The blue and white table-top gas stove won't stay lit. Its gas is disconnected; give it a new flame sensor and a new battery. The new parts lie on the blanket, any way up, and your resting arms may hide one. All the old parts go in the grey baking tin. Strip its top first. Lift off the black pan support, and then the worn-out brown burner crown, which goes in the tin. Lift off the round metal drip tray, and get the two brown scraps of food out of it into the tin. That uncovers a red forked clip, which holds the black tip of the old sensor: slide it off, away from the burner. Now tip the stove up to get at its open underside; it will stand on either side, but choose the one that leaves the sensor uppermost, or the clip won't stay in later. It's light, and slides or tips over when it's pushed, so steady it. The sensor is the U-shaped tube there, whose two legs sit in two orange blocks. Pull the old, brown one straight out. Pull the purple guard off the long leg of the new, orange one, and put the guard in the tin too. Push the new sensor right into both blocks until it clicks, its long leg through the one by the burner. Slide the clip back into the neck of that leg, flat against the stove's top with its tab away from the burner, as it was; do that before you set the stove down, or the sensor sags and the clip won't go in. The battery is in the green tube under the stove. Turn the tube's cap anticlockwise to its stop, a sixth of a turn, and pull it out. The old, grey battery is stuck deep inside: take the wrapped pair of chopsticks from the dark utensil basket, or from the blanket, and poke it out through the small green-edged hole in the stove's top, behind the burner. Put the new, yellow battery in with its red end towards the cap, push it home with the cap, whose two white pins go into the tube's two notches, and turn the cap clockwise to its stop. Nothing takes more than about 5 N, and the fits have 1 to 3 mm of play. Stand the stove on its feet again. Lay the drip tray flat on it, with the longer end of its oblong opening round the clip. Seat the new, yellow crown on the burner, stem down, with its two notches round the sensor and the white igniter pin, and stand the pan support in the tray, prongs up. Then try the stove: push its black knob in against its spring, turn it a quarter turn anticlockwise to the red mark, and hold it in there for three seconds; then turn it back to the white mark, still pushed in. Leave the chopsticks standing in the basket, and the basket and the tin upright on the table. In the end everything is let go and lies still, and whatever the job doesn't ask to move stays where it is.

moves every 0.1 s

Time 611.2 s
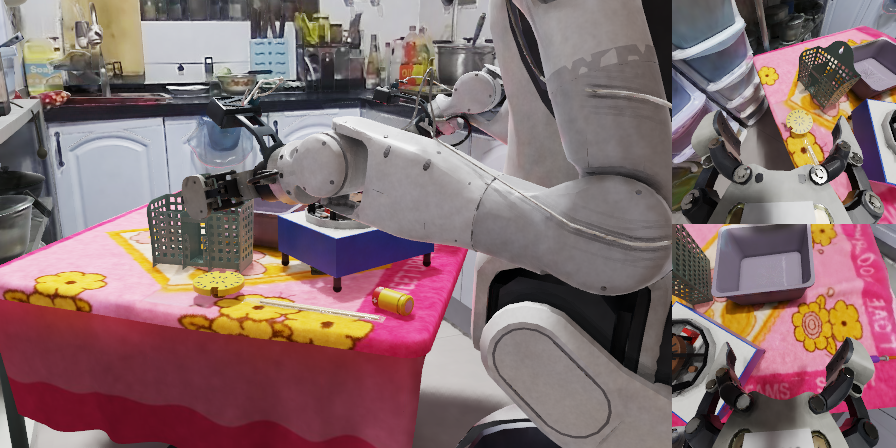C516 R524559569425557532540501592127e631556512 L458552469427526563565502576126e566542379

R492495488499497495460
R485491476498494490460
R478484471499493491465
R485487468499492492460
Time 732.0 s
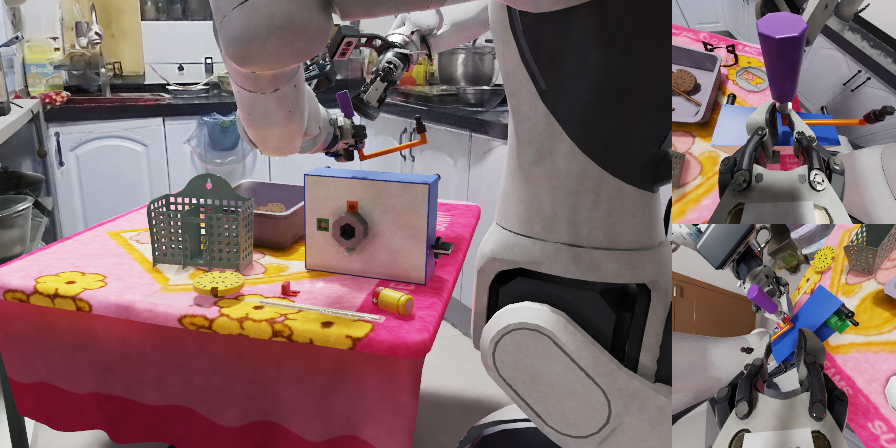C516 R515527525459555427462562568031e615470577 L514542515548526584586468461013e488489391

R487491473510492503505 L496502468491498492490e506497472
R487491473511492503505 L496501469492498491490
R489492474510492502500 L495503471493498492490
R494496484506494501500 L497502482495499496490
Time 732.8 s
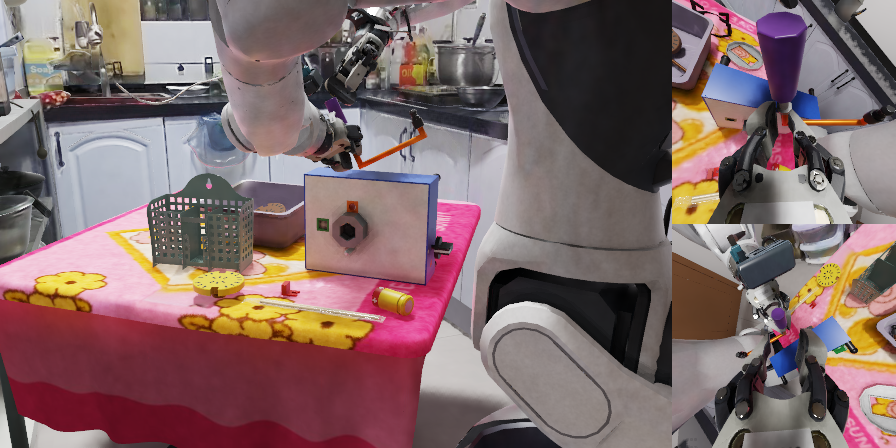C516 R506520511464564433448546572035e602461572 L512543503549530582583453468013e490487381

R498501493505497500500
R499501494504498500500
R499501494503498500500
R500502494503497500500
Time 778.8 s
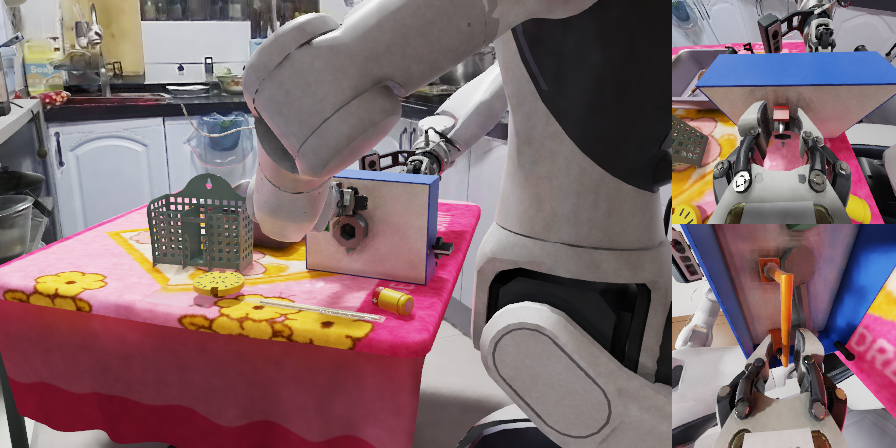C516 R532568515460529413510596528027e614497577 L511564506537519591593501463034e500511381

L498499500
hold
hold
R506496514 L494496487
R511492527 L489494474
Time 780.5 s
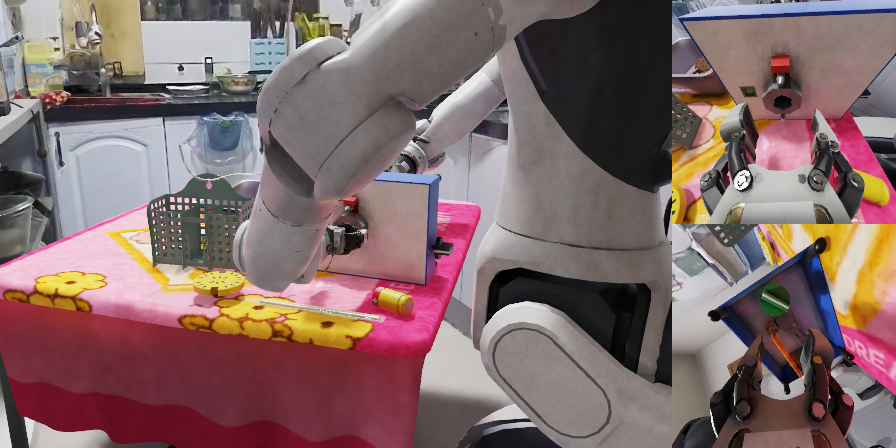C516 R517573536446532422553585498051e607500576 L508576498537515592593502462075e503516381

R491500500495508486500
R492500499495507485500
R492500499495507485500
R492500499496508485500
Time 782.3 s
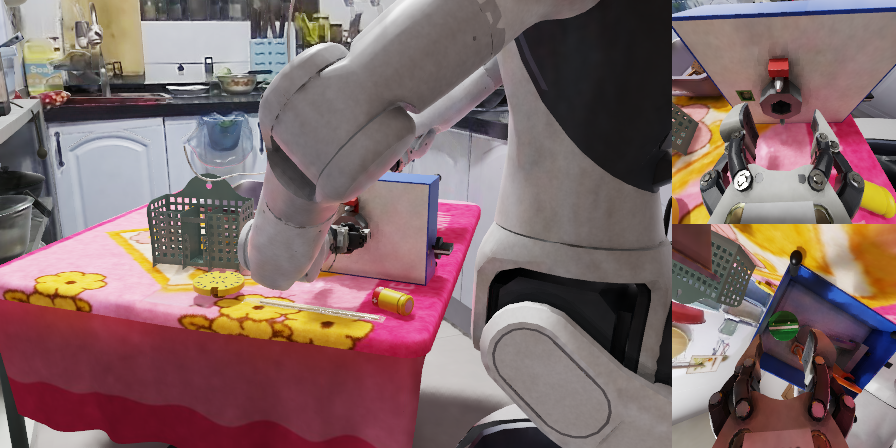C516 R507575534445546431581550469056e604497575 L509577501537515592592501462075e503517383

R497505496 L501501507
R498504497 L500501506
R496503497501501501500 L499502507
R496503496501501502500 L500501508
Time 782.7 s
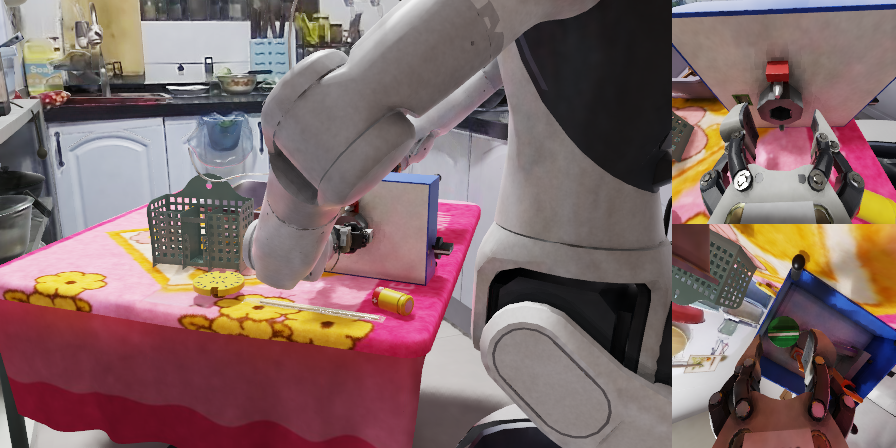C516 R505576533443546432580552469056e602498575 L510577504537515592592501462075e503519385

R497503495 L500501507
R497504495500500502500 L500501507
R496504496 L500500507
R498503498 L500500505
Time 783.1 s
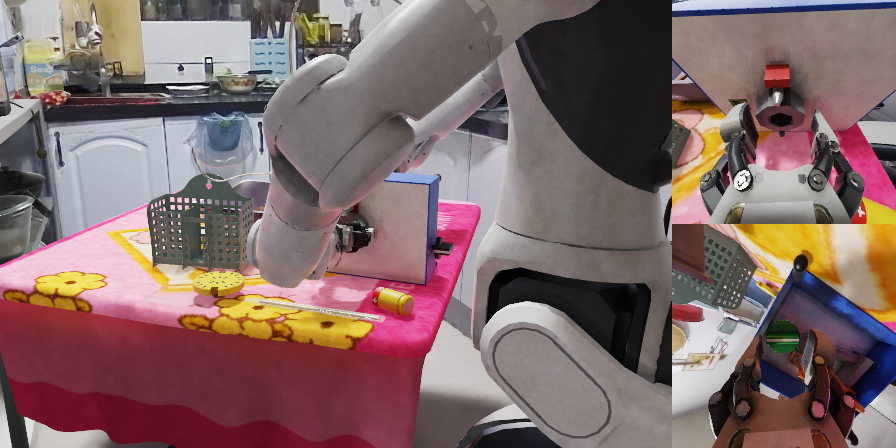C516 R504578531442545432578554469056e601499574 L511578506537515592592501462075e503520387

R499501500500500500460 L499500503500500500460
R500501501500500500460 L498500501499500500460
R500501500500500500460 L499500501499500501460
R500500500500500500460 L499500500500500500460
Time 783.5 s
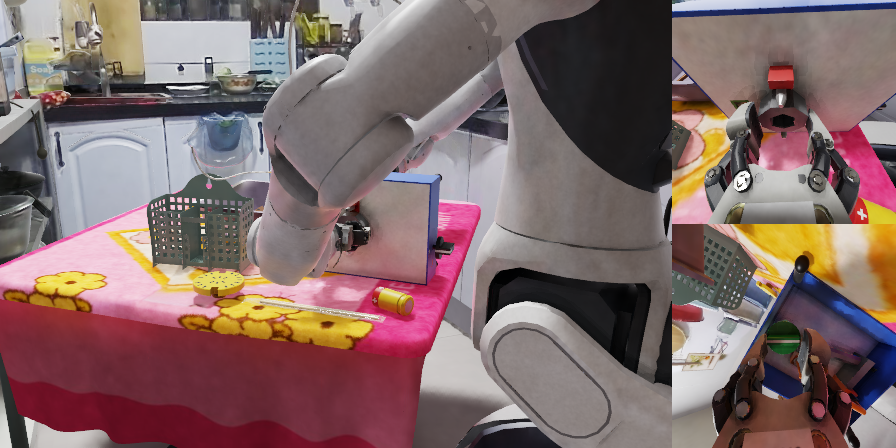C516 R504578531442545432578554469043e601499574 L511578507537515591593501462061e503520387

R500500500500500500460 L499500500500500500460
L499500500500500500460
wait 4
R500500501503500507490
R500500501506500515490
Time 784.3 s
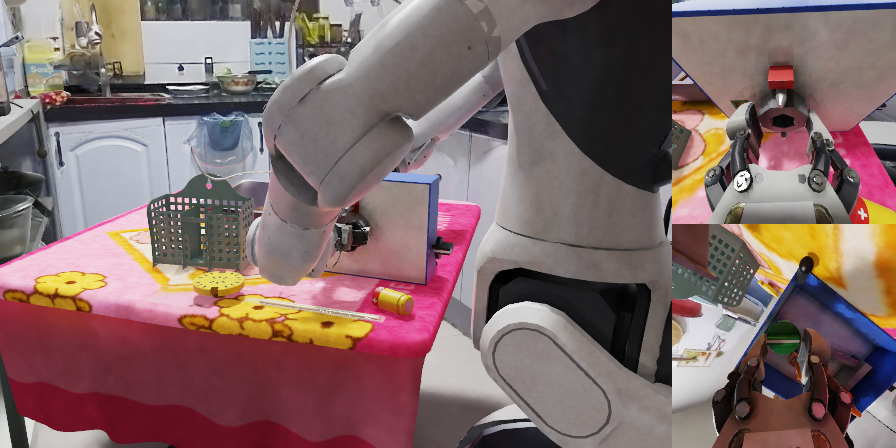C516 R504577531439543433574561472043e602500574 L511578507537515591593501462061e503520387

R501501500506501516490
R501501500506501516490
R501500500506500516490
R501500501505500515490
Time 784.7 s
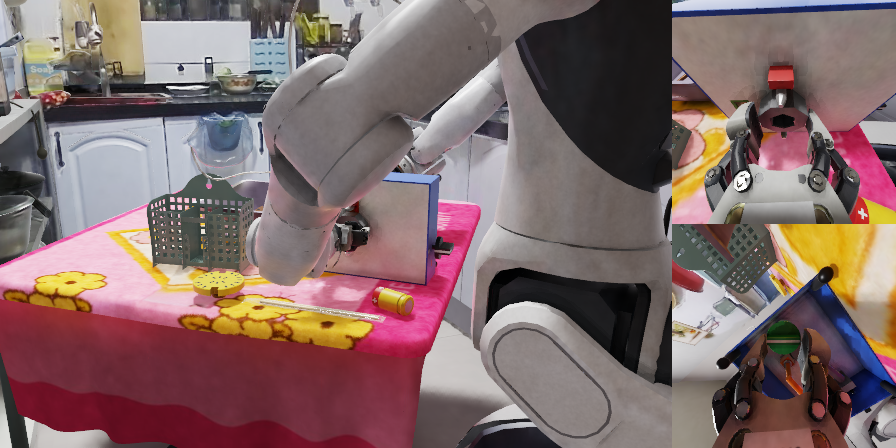C516 R504577531430533437557580478043e605503574 L511578507537516591593501462061e503520387

R501500501505501516490
R501501501506501516490
R500501501506501516490
R500501501506500516490
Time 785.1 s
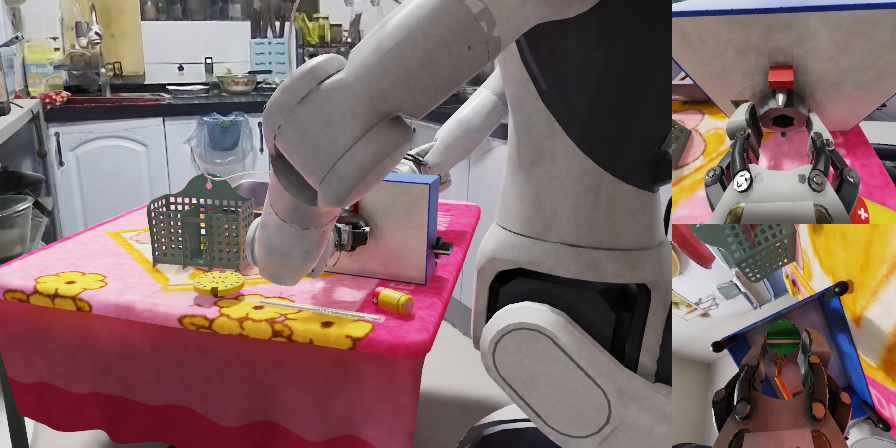C516 R504577531423520440535593486043e606507573 L511578507537516591593501462061e503520387

R500501500506500515490
R500501500506500515490
R501501500506500516490
R500501500506501516490
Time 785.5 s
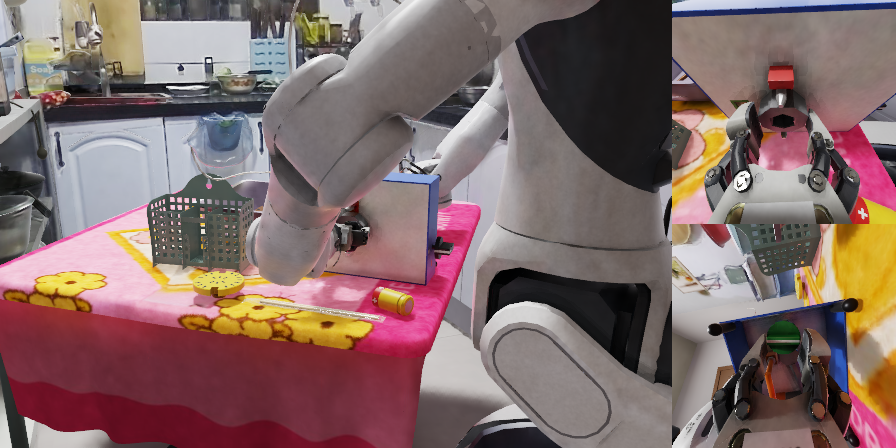C516 R504577531420507441512599495043e605512571 L511578507537516591592501462061e503520387

R500501500506501516490
R500501500506500516490
R502501506504500509490e507516494
R505501512e514512498
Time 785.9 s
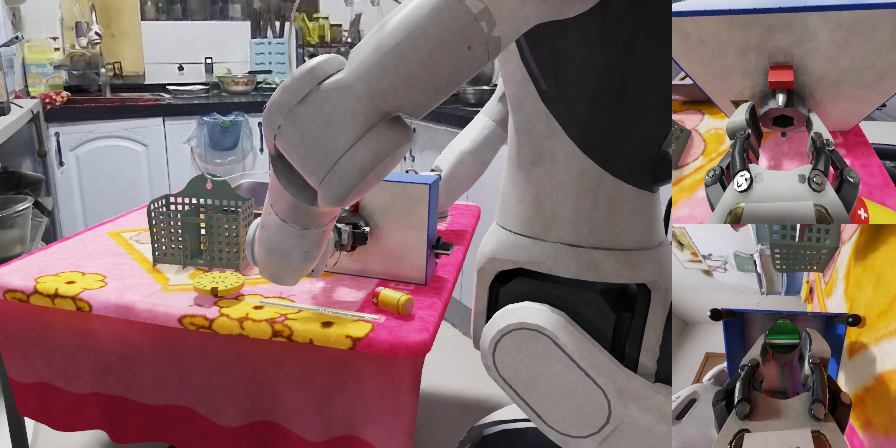C516 R505577532419497441495600502043e605518568 L511578507537516591592501462061e503520387

R506500517
R506501516
R509501522502500500490
R513502529505500499490e516500503
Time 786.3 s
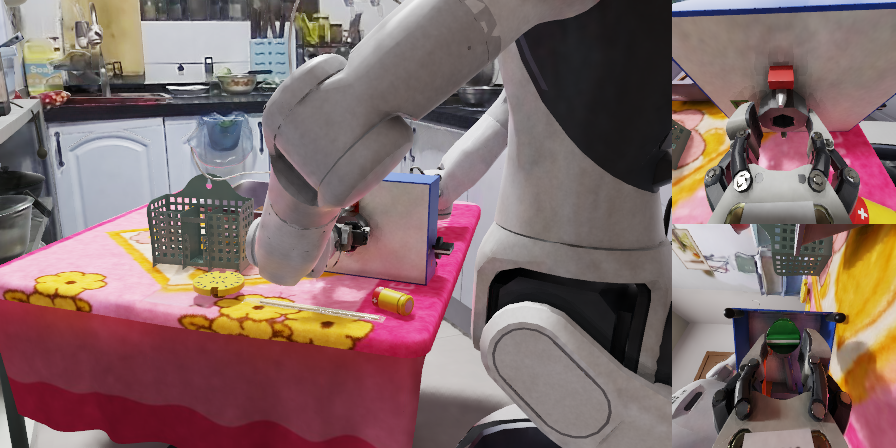C516 R508577539420499440495600504043e609518569 L511578507537516591592501462061e503520387

R512503522512499497490e519492508 L500500500500500500516
R509503511516499496490 L500500500500500500516
R507500503517498497490 L500500500500500500513
R509501501518497496490
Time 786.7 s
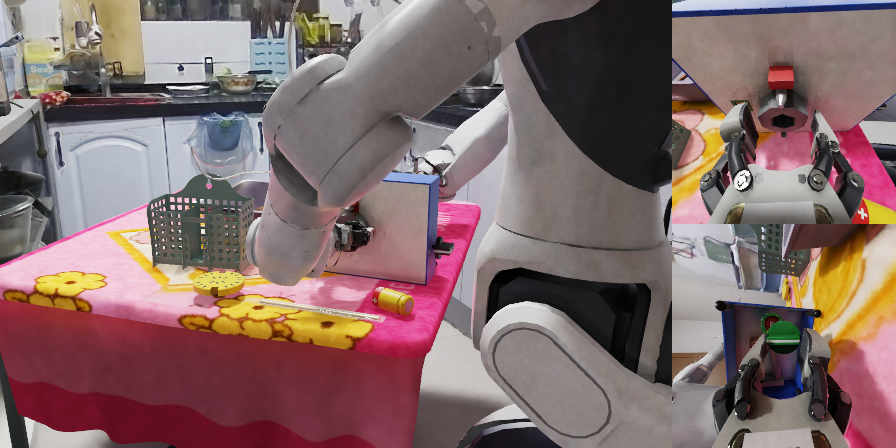C516 R512580543422518440501596528043e615512573 L511578507537516591592501462075e503519387

R509501502517497496490 L495497486
R508500502515498497490 L489495473
R506500501511499498490 L488498472
R507501501512498497490 L490500479495496498500
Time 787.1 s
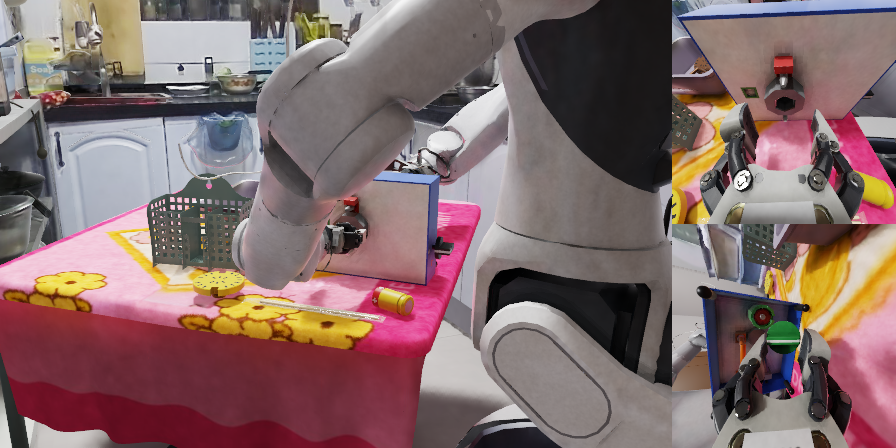C516 R515581544425535444504588548043e620505576 L507576499536516592593500463075e503516381

R509503502517497496490 L490500481491493496500
R509501502518497496490 L489502486489491495495
R509501501517498496490 L490504492487490495495
R509501501518498496490 L492505494486490494493
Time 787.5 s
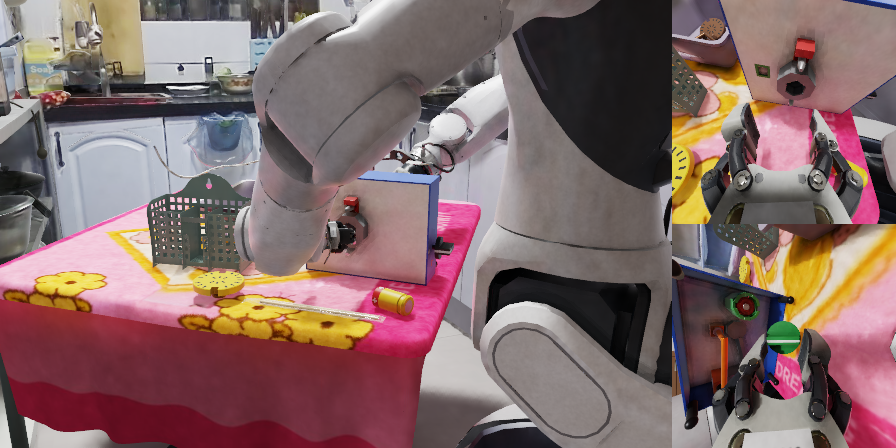C516 R519583545430554454508571570043e624500577 L502578494525530592597487478071e503511374

R509502501518497496490 L491504494486489494500
R509501501517497496490 L491503494486489494494
R509502501518497496490 L491502494487490494500
R510502501518497496490 L490502495487490495494
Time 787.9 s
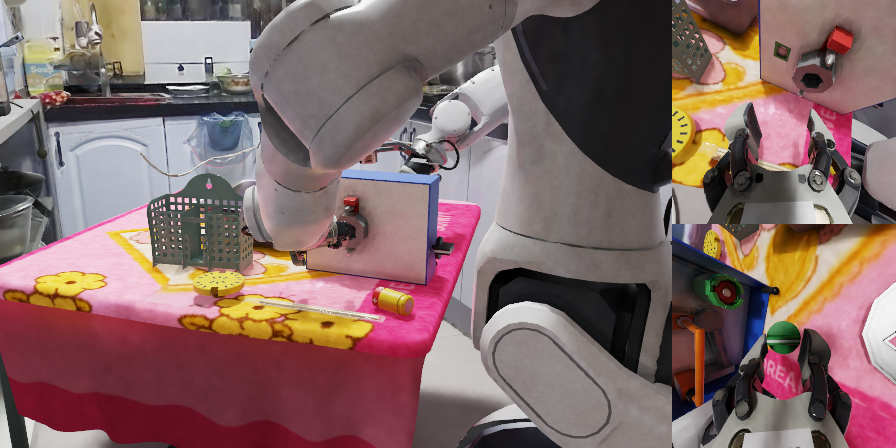C516 R522584546435569468509548587043e627496578 L498581492514548587597475498064e503508371

R510502500517497495490 L489503495486490495500
R510503500518497495490 L490502495486490494494e501499498
R509502499518497496490 L489502495487489495500e500501500
R510503498517496495490 L490502496487489494494
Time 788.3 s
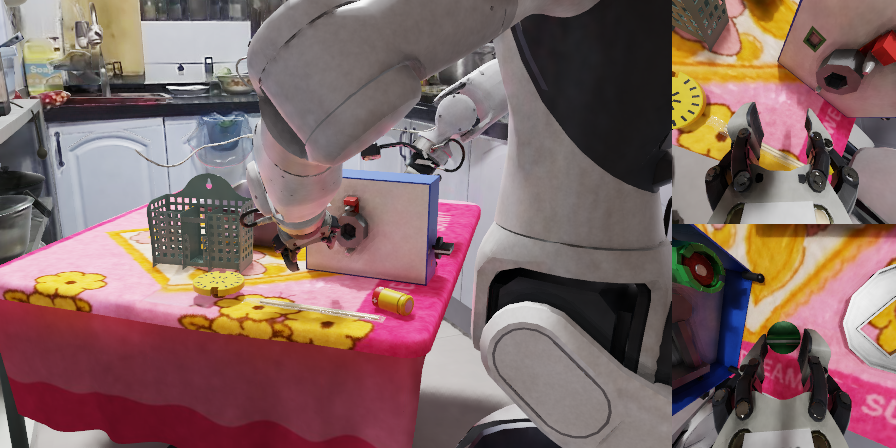C516 R526586547441580487508521597043e626494578 L493583489505565576593468520058e502507371

R510504499517496495490 L492503496486490494500
R508508499515497496490 L490501497487489495494
R508513498513498496490 L491502497487489494500
R506525498507498497490 L490502497487490494494
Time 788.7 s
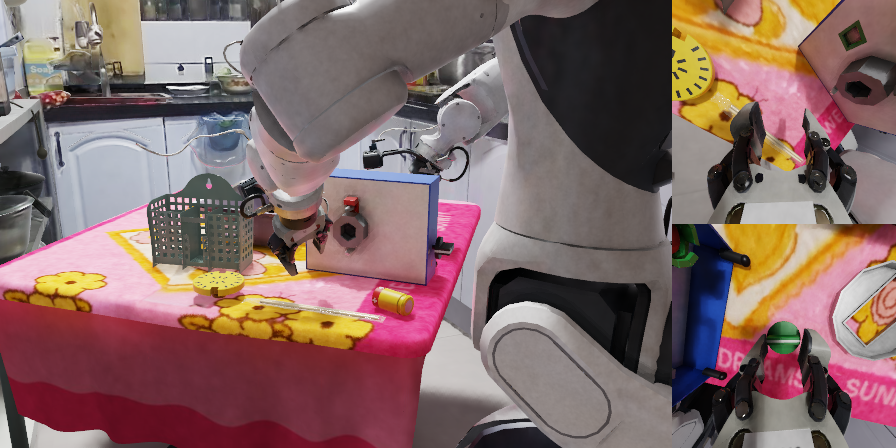C516 R528589548446584503505500600043e621494578 L489585486501579561584467542051e500507375

R504535496 L488502497487490494500
R504525501 L492501499493494497500
R504510500500500499515 L492501499492494497500
R501502500500500500515 L491504494487490495500
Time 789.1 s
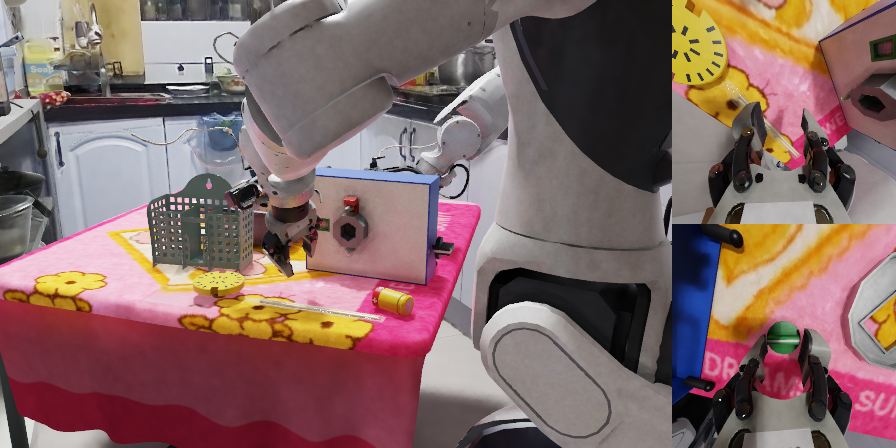C516 R529597547446584503505500600049e618497578 L486586485500588548576469557048e498507380

R501501500500500500513 L488503496487489494493
L489504496487489494493
L488504495486489494492
R502501500 L489504496486489494495
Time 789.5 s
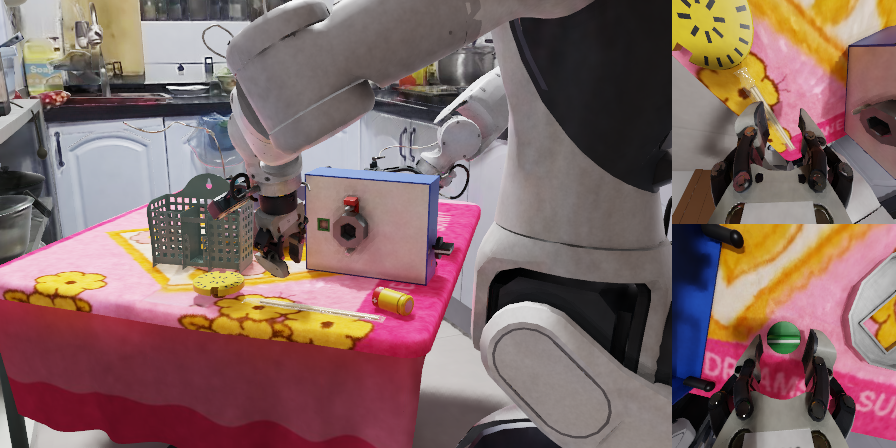C516 R529597547446584503504500600057e618497578 L482588482502596529563476574040e495508389

R502501500 L488504496486489495494
R502501500 L489504495486489494500
R501501501 L492502498492493496500e498502517
R501501501 L492502498493494497500
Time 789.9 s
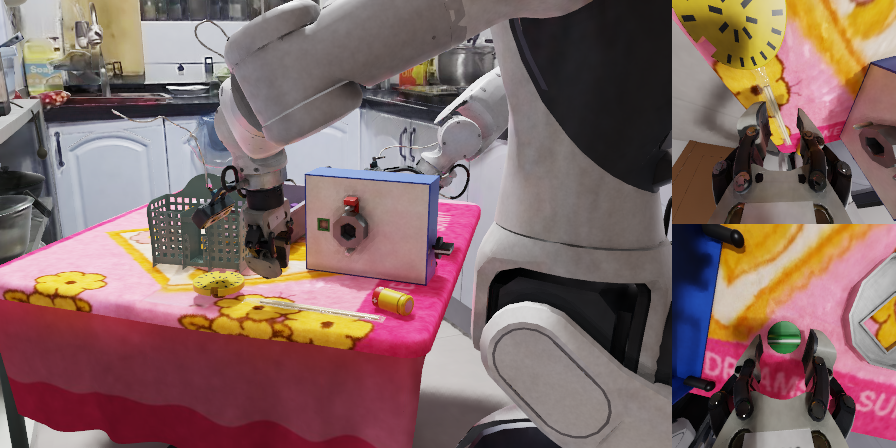C516 R529597547446584503504500600057e618497578 L478590481506599514551485585036e493507398

L494503496491493496500
L492503497491493497500
L493502497491493497493
L493503496491493497493
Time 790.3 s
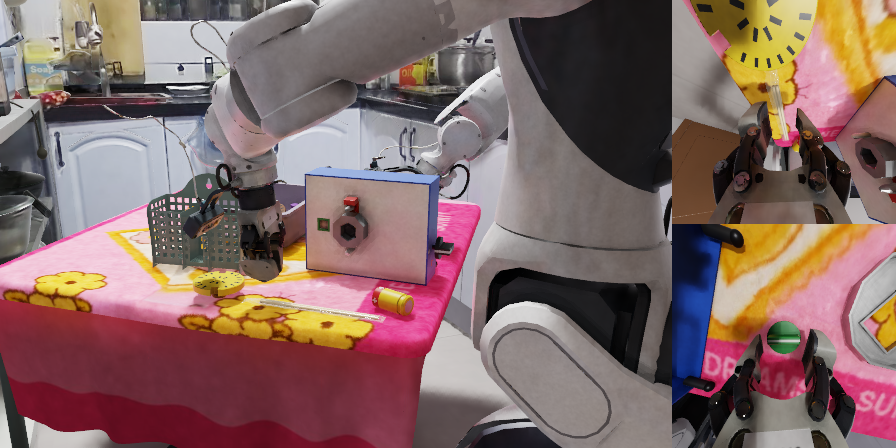C516 R529597547446584503504500600057e618497578 L476591479511599502541493591031e492506406

L493502496492494497495
L494502496493495497500e496489517
L496501498497497499500e496491510
L494501498
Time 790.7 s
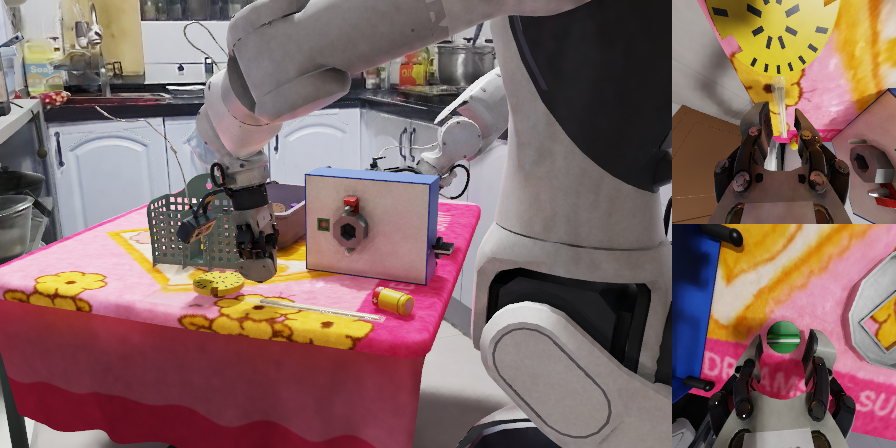C516 R529597547446584503505500600057e618497578 L475591478514599496536498593029e491504411

L498501498
hold
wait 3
R508488499 L500508498
R516475499 L501515498499499499500
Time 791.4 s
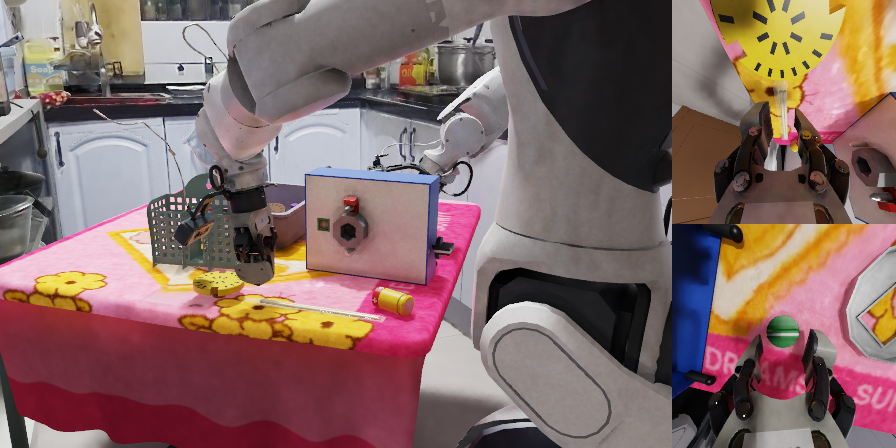C516 R532594547447585503505500600057e621496578 L474593478514599496536499593029e491504411

R513475498 L504515498
R505479496495501500500 L504517499
R502481495489502500500 L504522498499499499500
R493483496485503501500 L504515498499499499472e502502507
